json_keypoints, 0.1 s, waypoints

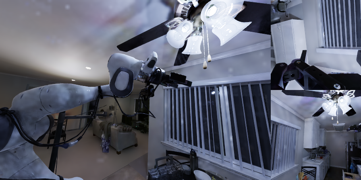R 455 -35 962, 97 -4 -23, 7 99 10, 88. Camera 169 -375 867, 17 97 16, 98 -18 6
{"arm": {"points": [338.7, -29.8, 989.6, 451.6, -88.5, 956.3, 459.0, 18.4, 967.0]}}

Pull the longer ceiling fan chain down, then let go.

{"arm": {"points": [373.3, -29.4, 1034.9, 489.6, -90.5, 1029.5, 496.5, 16.8, 1033.0]}}
